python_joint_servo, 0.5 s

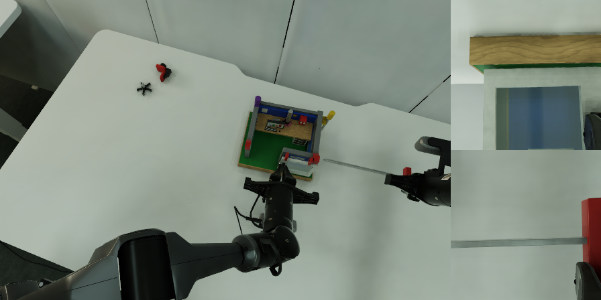R joints -5 113 -81 2 43 -9, 451 -326 127, 31 3 -95, 6 -100 -1, 11. L joints -58 143 -95 84 51 56, 427 -58 69, 85 7 -51, -8 100 0, 7. Camera 164 -1 733, 38 13 -92, 31 -95 0
right.servo_j([-0.096, 1.965, -1.412, 0.043, 0.757, -0.153])
right.gripper.move(0.011)
left.servo_j([-1.004, 2.496, -1.657, 1.463, 0.893, 0.975])
left.gripper.move(0.007)

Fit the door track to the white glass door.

right.servo_j([-0.088, 1.955, -1.375, 0.043, 0.705, -0.175])
right.gripper.move(0.000)
left.servo_j([-0.989, 2.496, -1.657, 1.488, 0.893, 0.968])
left.gripper.move(0.000)
